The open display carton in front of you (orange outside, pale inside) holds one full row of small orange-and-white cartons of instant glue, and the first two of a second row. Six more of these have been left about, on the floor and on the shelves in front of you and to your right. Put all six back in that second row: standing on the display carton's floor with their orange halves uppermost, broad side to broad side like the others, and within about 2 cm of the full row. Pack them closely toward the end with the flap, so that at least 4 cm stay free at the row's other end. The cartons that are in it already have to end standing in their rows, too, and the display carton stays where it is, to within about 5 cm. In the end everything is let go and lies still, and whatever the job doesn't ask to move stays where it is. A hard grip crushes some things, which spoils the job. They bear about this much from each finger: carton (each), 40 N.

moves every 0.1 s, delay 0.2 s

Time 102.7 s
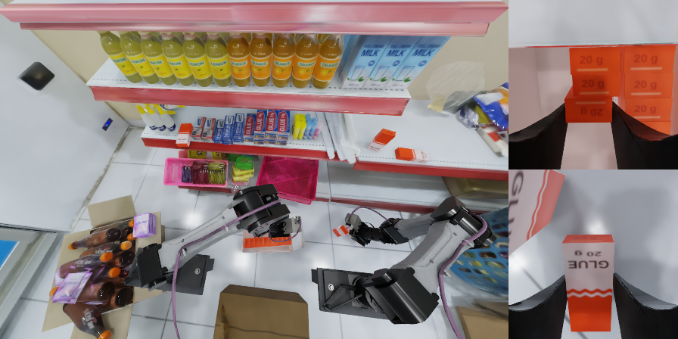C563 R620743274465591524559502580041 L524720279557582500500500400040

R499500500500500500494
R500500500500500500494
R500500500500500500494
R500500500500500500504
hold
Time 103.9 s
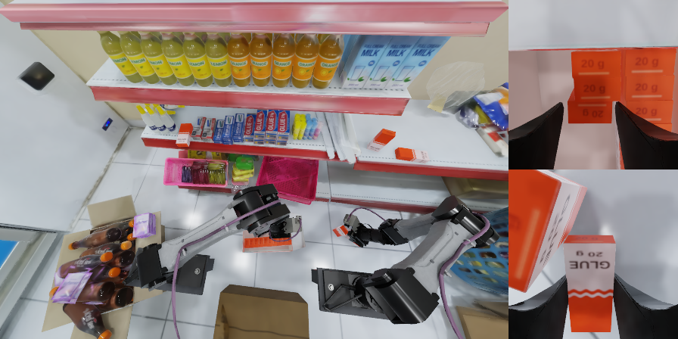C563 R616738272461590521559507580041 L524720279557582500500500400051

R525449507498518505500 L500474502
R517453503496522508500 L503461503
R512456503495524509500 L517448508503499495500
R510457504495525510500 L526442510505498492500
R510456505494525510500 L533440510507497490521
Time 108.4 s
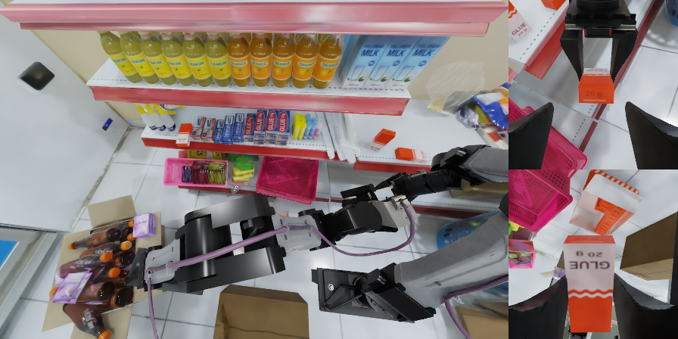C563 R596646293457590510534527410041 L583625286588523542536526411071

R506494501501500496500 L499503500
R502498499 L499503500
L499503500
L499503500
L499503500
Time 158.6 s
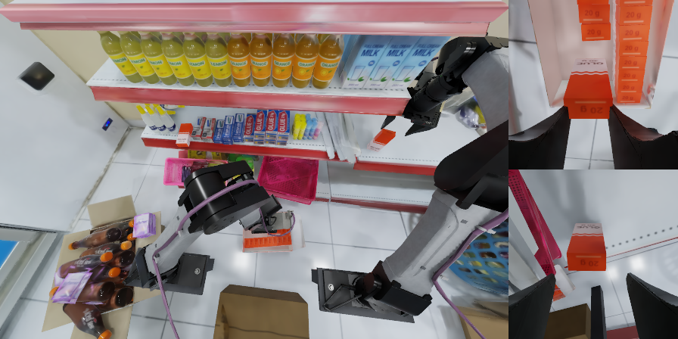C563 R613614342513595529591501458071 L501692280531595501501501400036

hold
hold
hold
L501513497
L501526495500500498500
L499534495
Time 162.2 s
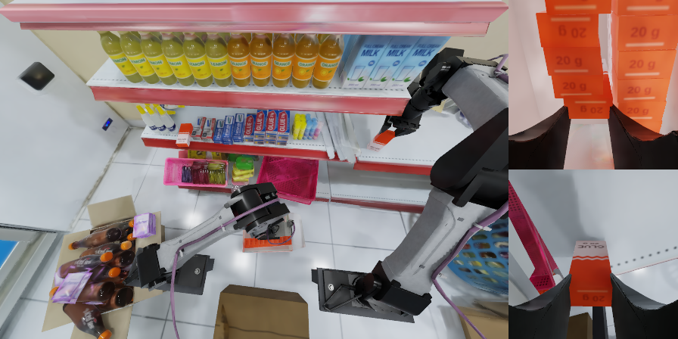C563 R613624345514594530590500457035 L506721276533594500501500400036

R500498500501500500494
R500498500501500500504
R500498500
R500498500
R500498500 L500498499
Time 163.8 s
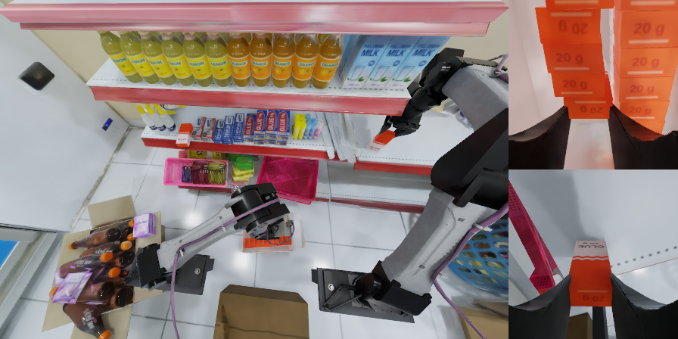C563 R613624345514594530590500457035 L505722276532595501501500400036

L502498501
L502498501
L503498502
L503498502
L503498502
L503498502
L503498502
L503499501
L502499501
L502499501
hold
R500491499 L501499503
R500482499 L500498504
R500472490499498500500 L500499504500500500516
R501464486502497500500 L500499504500500501516
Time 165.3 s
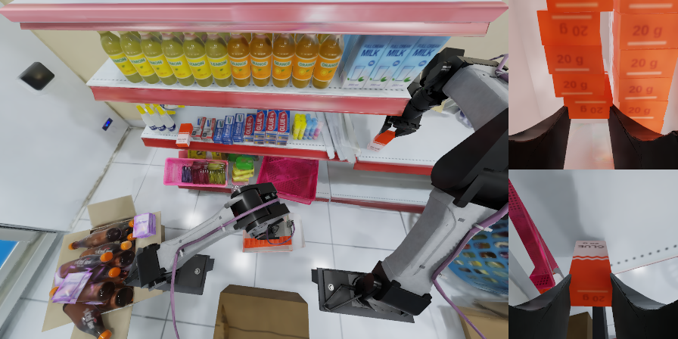C563 R613623344514595529590500457035 L506721276533594501501501400036

R502469476501494501500 L499500503500500501510
R504478466499491503500 L498501503
R506491459496490504500 L499501503
R504502457494489505500 L499497503
R499506456494488506500 L499492502
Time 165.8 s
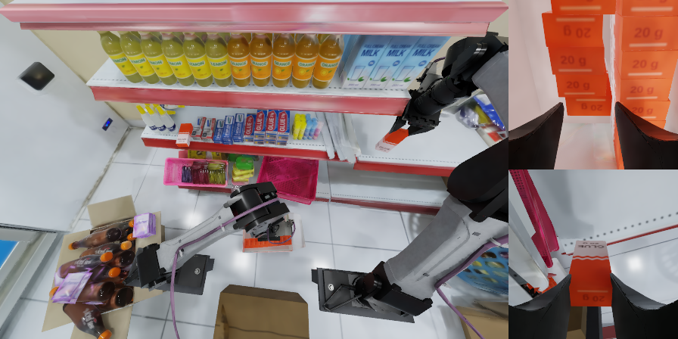C563 R613611333510595529593501463035 L506721277533594501501501400051

R496505456495487507500 L500488501
R497502468497489506500 L498489500
R495503469498489506500 L494487499
R492506465498488506500 L492484498
R489508459498487507500 L492480498
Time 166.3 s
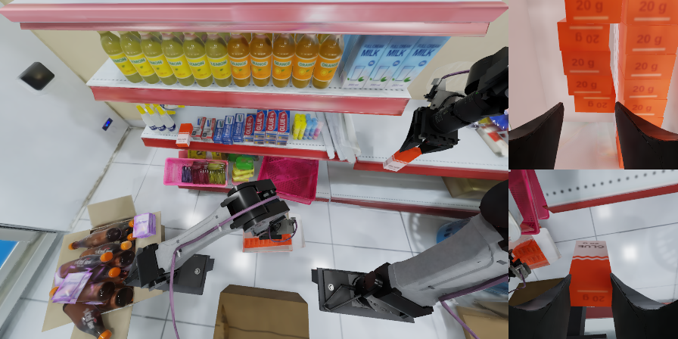C563 R611611317501597524596506473035 L508716278534594502501501400051

R493505470500489506500 L495483500
R490507473501488506500 L492481504501497499500
R485511471501487508500 L486479508502495499500
R481514465500486509500 L484475511502493498500
R486510475501489507500 L489480511502494498500
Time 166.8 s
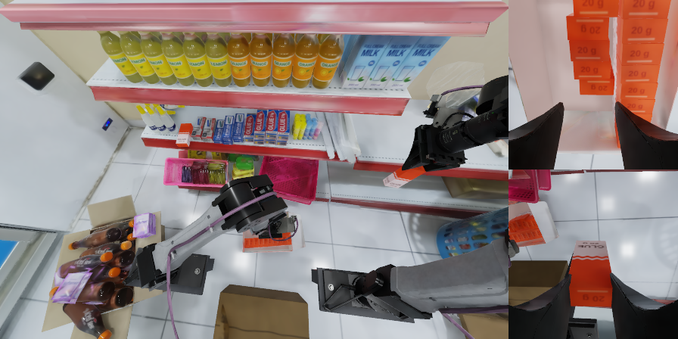C563 R607612303492597521598512484035 L507709279534594502502502400051

R483511479502487507500 L488478514503492497500
R478515478503486507500 L482476516504490497500
R473518473503484508500 L477471519505487497500
R480513481503487507500 L482479515504489498500
R479513488503487507500 L481479515504489497513
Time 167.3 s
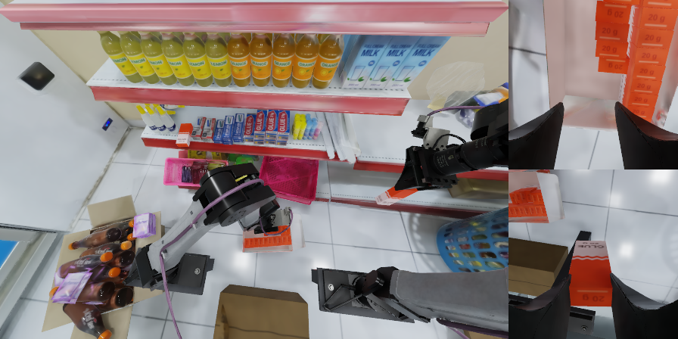C563 R599617291481596520598520499035 L503698285539592509511505401051

R475517491503486507500 L476479516504488497513
R469520488503483507500 L470474519505486497508
R475515493502486506500 L479481515504488498500
R473513499503485506500 L479481514505489497500
R471515504503484505500 L475480515505488496500
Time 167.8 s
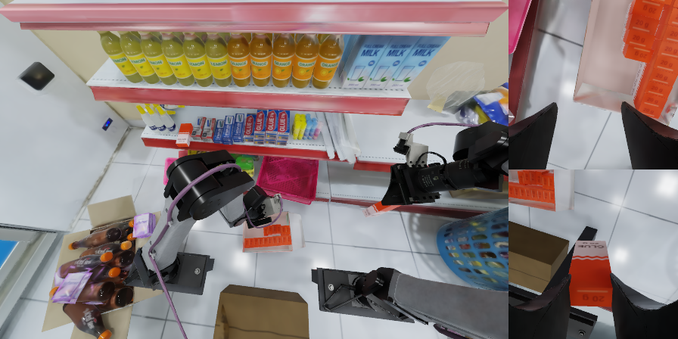C563 R589622283471594519595526516035 L495685293544587522527511404063

R465518503502482506500 L468476518505486496500
R473513501501487505500 L477483514504489497500
R472513504501486505500 L479483514505489497500
R468515507502484504500 L475481514505488496500
R463517508501482504500 L471477517505486495500
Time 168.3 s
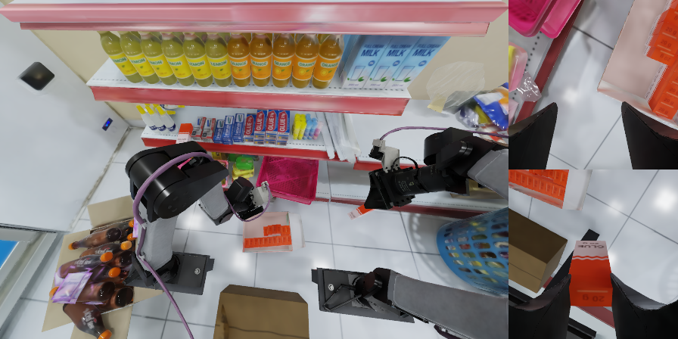C563 R580627285466593517591527532035 L489676300547582533539515409063

R459519507499482504500 L471475519506485494500
R458521508499482504500 L473475517506485493500
R457524506497483504500 L474477514505486493500
R457526501495484504500 L474479513504487493500
R456526499495485504500 L475479512504487493500
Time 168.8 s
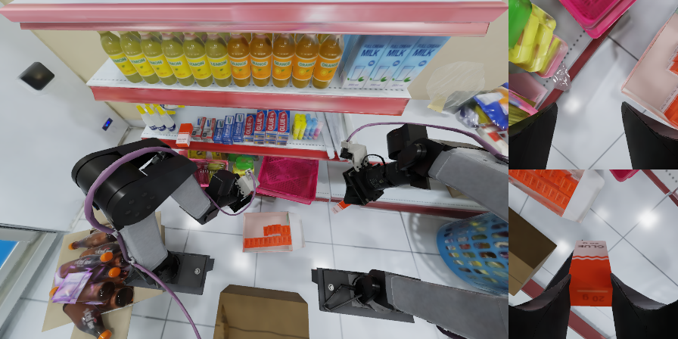C563 R565632291462592515578523558035 L478663310547572552557520420063

R456526498495485504500 L476479511504488492500
R467521495494490503500 L484487506502491494500
R469524492494490503500 L483487505502491494500
R467528490494488502500 L481486505502491493500
R461533487494486502500 L477480508504489492500
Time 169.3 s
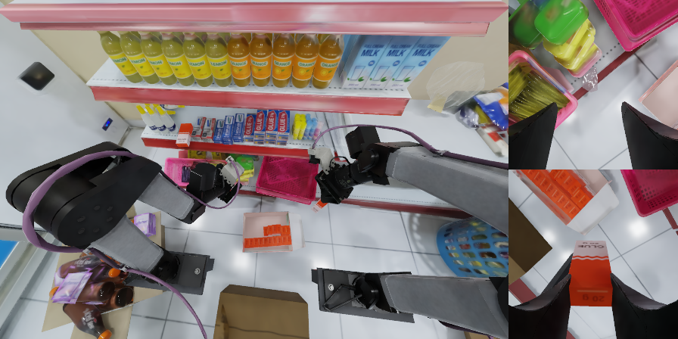C563 R550638294459591509566522572035 L470654317544563564570521431063

R470528486493489502500 L483486505503491494500
R472530487494490501500 L483487503503492494500
R471534490495489500500 L480487503503491493500
R467539488495486498500 L476482506504489492500
R476533487494489498500 L483488503503492493500
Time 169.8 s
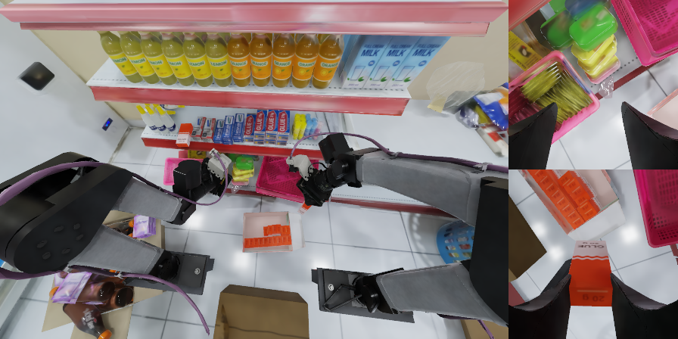C563 R537646294457590504551521583035 L461644322540553575579520443063

R478533489495490497500 L483488503503492493500
R475534494498490496500 L480489502503491493500
R470539494499488495500 L476483504504490492500
R477531496499491496500 L482488502503492493500
R477529498500492496500 L482489502503492493500
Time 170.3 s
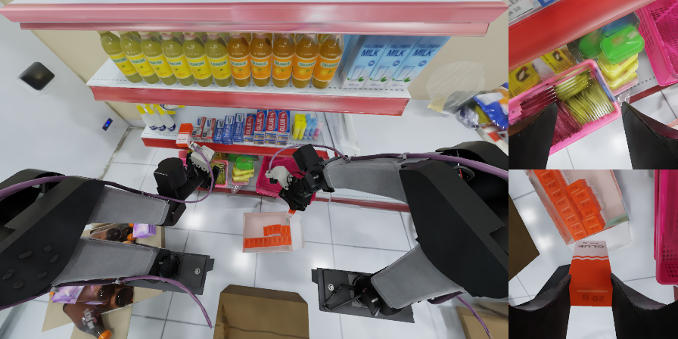C563 R527657292459591497539520590035 L454636326535543583587519454063

R474531500501491496500 L480489502503492492500
R468536497502489495500 L475485504504490491500
R477531495500492495500 L482489502503492493500
R478531493501492496500 L483490503503493492500
R475533494502492496500 L479489506503492492500
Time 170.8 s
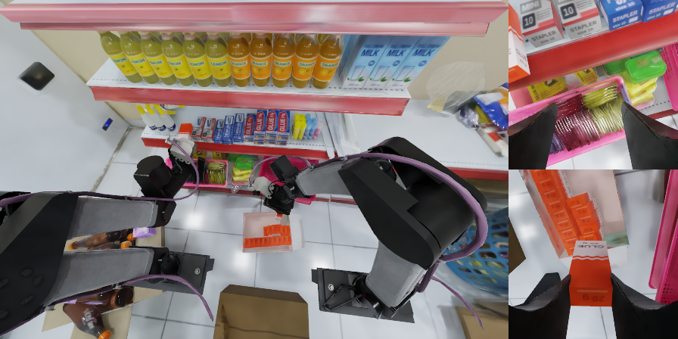C563 R515667290462592495525516595035 L444627330527532591593515467063

R470537491503490496500 L474485509504490491500
R479532490501493495500 L482487508504492492500
R481533489501493496500 L481485515505493491500
R478535489502493496500 L477484522505492490500
R474538485503492496500 L473483527505491489500
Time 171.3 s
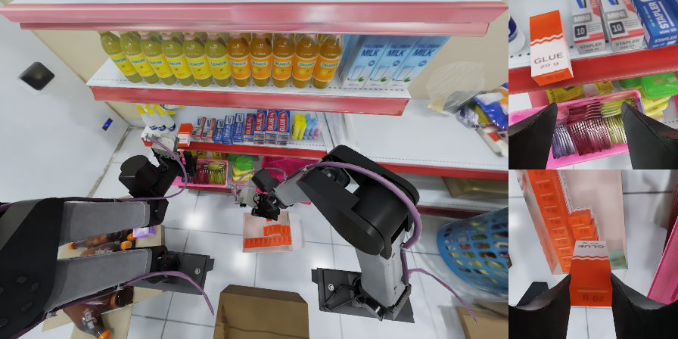C563 R505676288465593495513510599035 L435621332518524595597510479063

R481534485501493496500 L480491522503493490500
R486531486501495496500 L490499513501496492500
R489529489502496496500 L497504507499499495500
R489528489502496496500 L499506505498499496500
R492526488501496496500 L498505505498499497500
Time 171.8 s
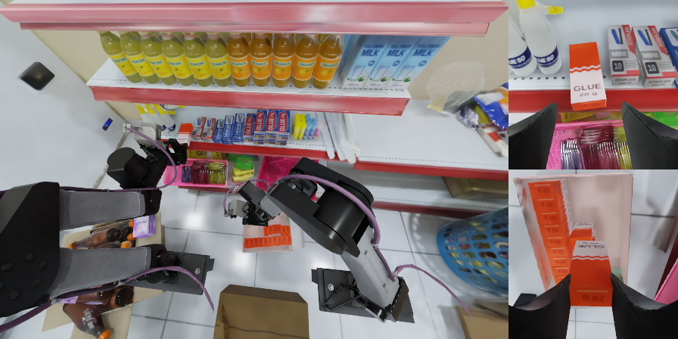C563 R495684284466594497503505600035 L427614339512515598599502488063

R495524490500497497500 L498505505498499497500
R496522492500498497500 L498505504
R497521492500498497500 L498506503
R497521492500498497500 L499504501
R497521492500498497500 L499502501
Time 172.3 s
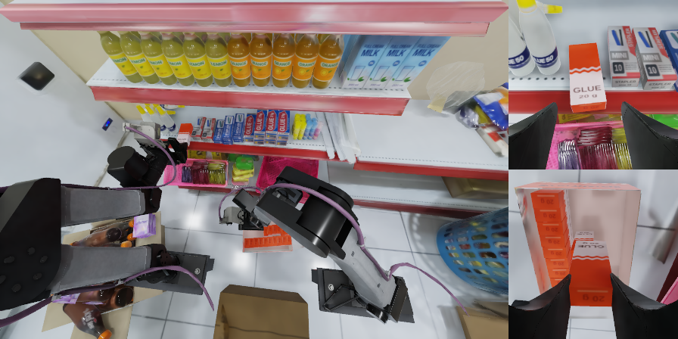C563 R491689281467594498498501600035 L427615340511516598599500488063

R498521492500498497500
R499520493499499497500
R501518494499499496500
R502516496499500497500
R503515495499500497500
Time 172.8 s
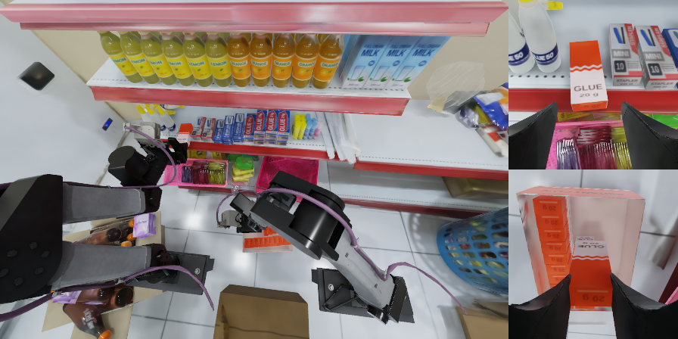C563 R489691280467594498496500600035 L427616340511516598599499489063

R504516495498500497500
R504516495498499497500
R504513495499499497500
R502507497
R499502499
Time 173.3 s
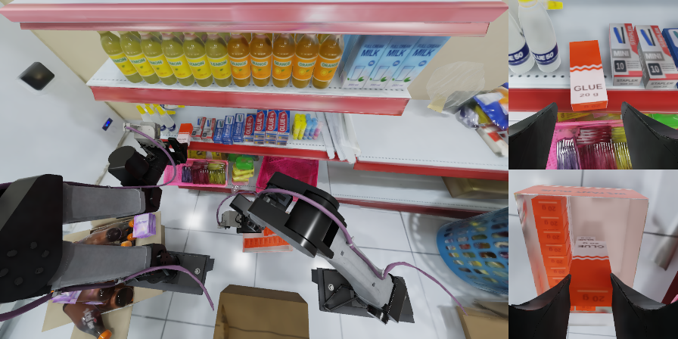C563 R490694279469595497496501600035 L427616340511516598599499489063

hold
hold
R502501499
R502501499
hold
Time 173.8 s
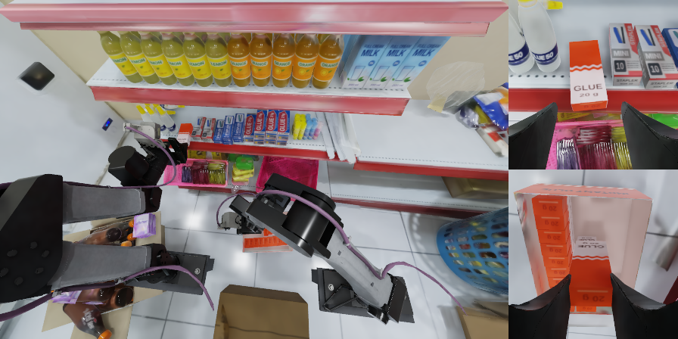C563 R489694279469595498495501600035 L427616340511516598599499489063

hold
R503515500
R504530500
R505532500
R506533500
R501533504
R501537505
R506539501
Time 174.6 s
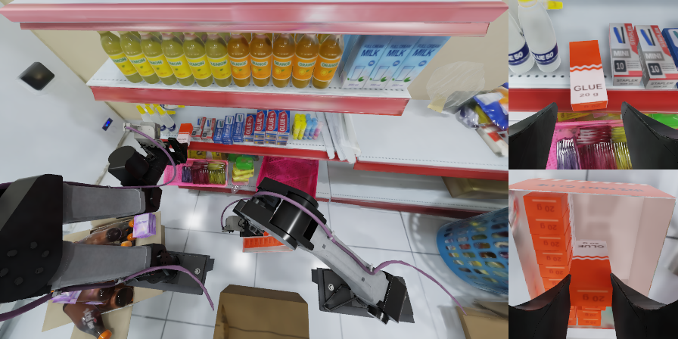C563 R491708278470595497495502600035 L427616340511516598599499489063

R507535500 L501507508501500501500
R505530501 L501514516
R505518502 L502522519500501500500
R506509503 L503522516
R507504502 L505518513
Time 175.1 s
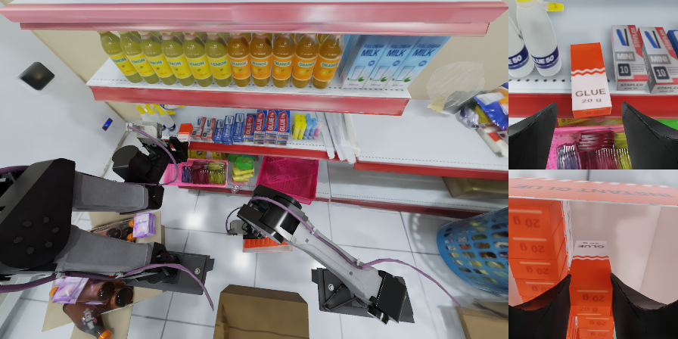C563 R493723276471595497495502600035 L426619344511515598599499489063

R508504501 L506514510501501500500
R511504499 L506508507
R511503499 L506506503500501500494
R510501500 L506508500498501500494
R510501500 L506508498497501500488
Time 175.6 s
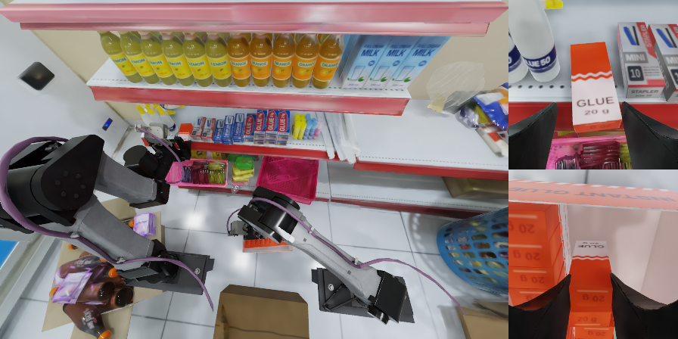C563 R493724276469595498494500600035 L426623349512512599599500488062

R509501500 L505507498497500500488
R510501500 L505507498497500500488
R508500500 L504507497497500500488
R504500500 L503507497497500500488
L501506497498499500488
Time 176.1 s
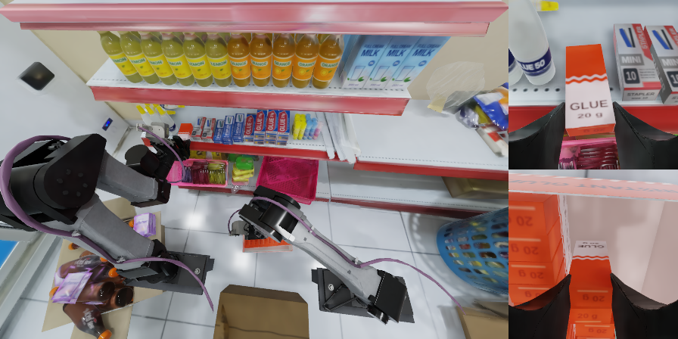C563 R495724276470595498494501600035 L427623349513512598599500487043

L500506497498499500488
L500507497497499500494
L500507497497500500494
L500502496498500500494
L500498496498500500504
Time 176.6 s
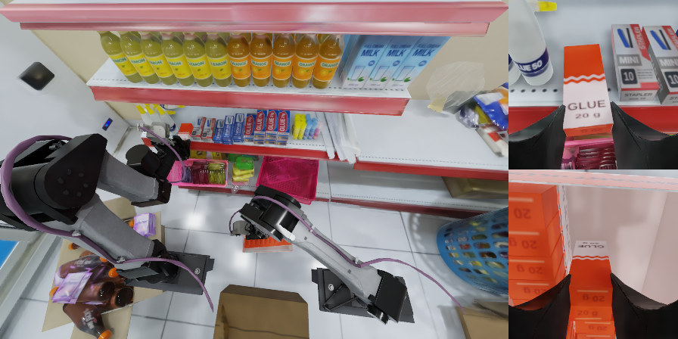C563 R496724276470595497494501600035 L427623349513512598599500487040

L500497496
L500494495
L500493495
L500490495
L500488495
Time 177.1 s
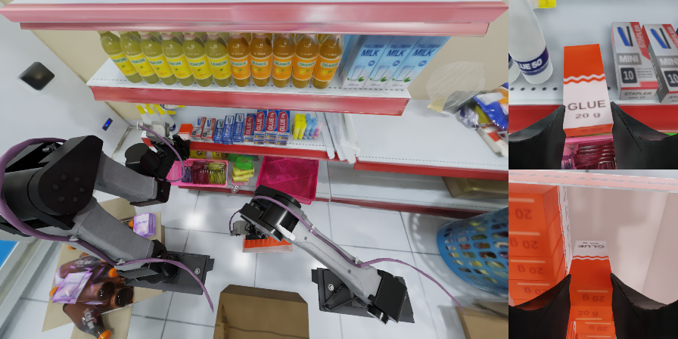C563 R496724276470595497494501600035 L427623349513515598599499487040

L500489495
L499489496
L499490496
L499490497
L499490497503500501500
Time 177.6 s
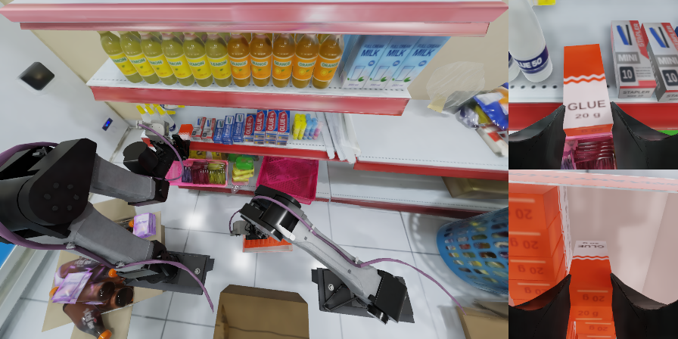C563 R496724276470595497494501600035 L428623348513517598599498487040

L499490497503500501500
L499491498
L499492499
L498494500
L498496501
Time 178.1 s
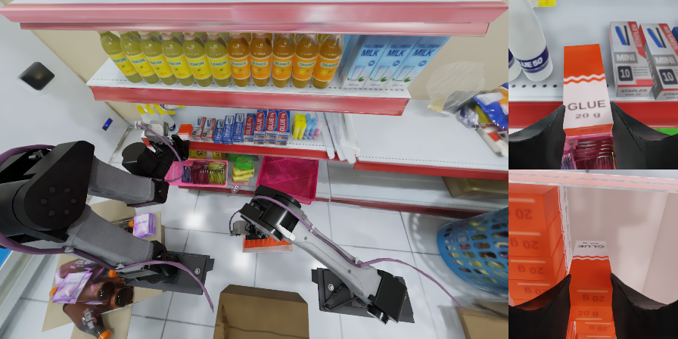C563 R496724276470595497494501600035 L428621347513516598599499487040

L499498501
L499498501
L499498501
hold
hold
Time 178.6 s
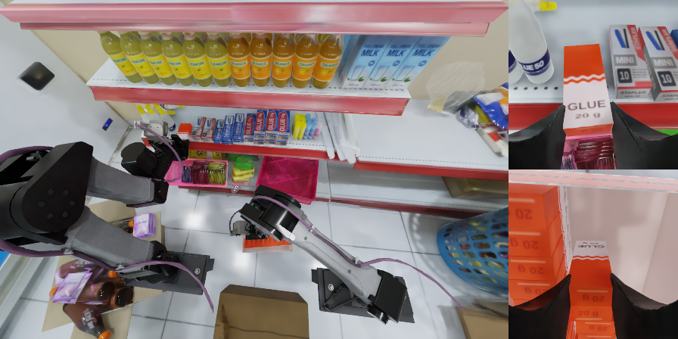C563 R496724276470595497494501600035 L428621347513515598599499487040

R500500500500501500516
R500500501500501500516
R500500501499501500511 L500491496
L501483492
R499493500 L504473486501501499500
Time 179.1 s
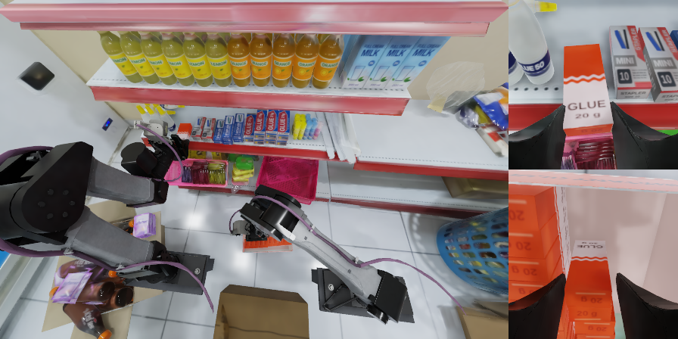C563 R496724277469595497495501600050 L428620347513515598599499487040

R499485499 L507469483501502498500
R499473500 L517462480502507495500
R496462502500500501500 L527456479503512493500
R492451508502498505500 L540454476503519492500
R490444512503496507500 L548458474502523493500
